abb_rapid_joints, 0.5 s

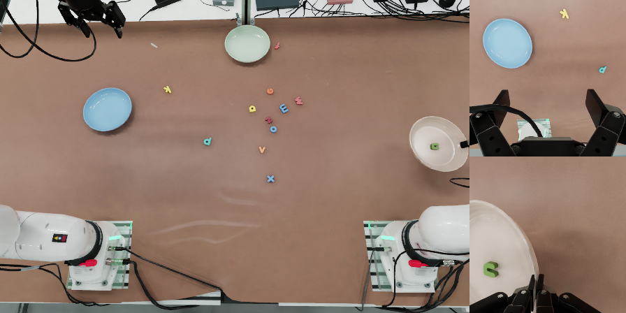R joints -10 0 -36 -142 22 119 -61, 308 -737 128, 2 48 -88, -1 -88 -48, 5. L joints -3 0 -9 -98 0 94 -10, 535 403 416, -4 1 -100, -6 -100 -1, 89. Camera -42 22 1037, 33 3 -94, 0 -100 -3
T_ROB_R: MoveAbsJ [-10.4,-0.3,-36.0,-142.4,22.3,119.2,-61.2], vmax, fine, tool0;
T_ROB_R: g_MoveTo 5.5;
T_ROB_L: MoveAbsJ [-3.2,-0.1,-8.6,-97.5,0.1,94.3,-10.0], vmax, fine, tool0;
T_ROB_L: g_MoveTo 88.6;

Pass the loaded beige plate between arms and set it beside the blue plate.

T_ROB_R: MoveAbsJ [-10.2,0.5,-36.2,-141.4,22.2,118.6,-61.1], vmax, fine, tool0;
T_ROB_R: g_MoveTo 0.0;
